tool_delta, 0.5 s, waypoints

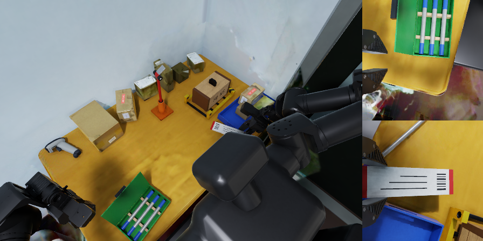R 314 922 544, -35 93 13, 40 2 92, 56. L -333 782 119, 7 100 -4, -54 0 -84, 27. Camera 1002, 0 83 56, 100 0 0

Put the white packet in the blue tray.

R469595489482501541459 L500500500500500500499
